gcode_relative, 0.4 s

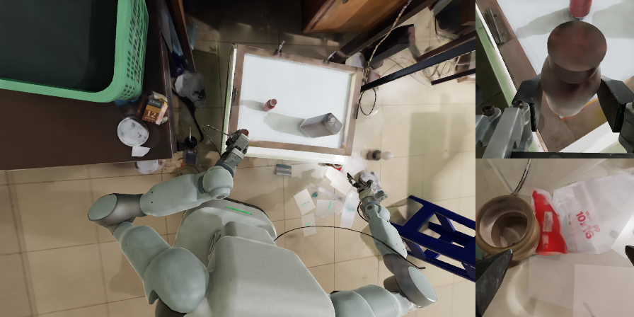R 451 -695 156, 57 -9 -82, -17 -99 0, 100. L 439 142 381, 69 -19 -70, -27 -96 0, 44. Camera 344 249 1089, -3 -17 -99, 32 -94 15

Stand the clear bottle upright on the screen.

T1 G91 G1 X0.0 Y0.0 Z0.0 A0.0 B0.0 C0.0 S101.4
T2 G91 G1 X63.9 Y-81.8 Z-9.4 A-0.1 B-0.2 C-5.4 S0.0
